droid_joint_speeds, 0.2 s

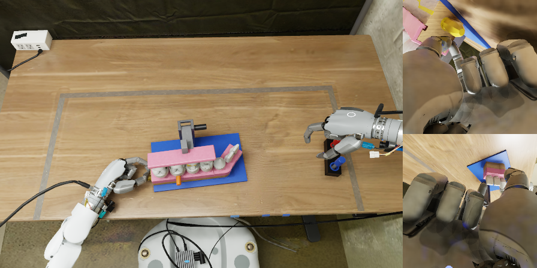R joints -59 -71 7 -80 11 58 56, 426 -330 219, -15 32 -94, -91 -42 0, 37, tips -66 -141 228, -62 -188 229, -31 -146 129, -10 -149 126, 9 -156 117. L joints 68 30 9 -75 9 -42 -7, 443 144 47, 7 -90 -42, 100 9 -1, 0, tips -42 162 210, -44 168 214, -20 149 122, 1 151 118, 20 157 110. Camera 107 0 1036, 42 -2 -91, -6 -100 0

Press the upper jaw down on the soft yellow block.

[0.00, 0.00, 0.00, 0.00, 0.00, 0.00, 0.00, 0.59, 0.000, 0.000, 0.000, 0.000, 0.000, 0.000, 0.000, 0.000, 0.000, 0.000, 0.000, 0.000, 0.000, 0.000, 0.000, 0.00, -0.01, 0.01, -0.01, 0.02, 0.01, 0.01, 1.00, 0.000, 0.000, 0.000, 0.000, 0.000, 0.000, 0.000, 0.000, 0.000, 0.000, 0.000, 0.000, 0.000, 0.000, 0.000]
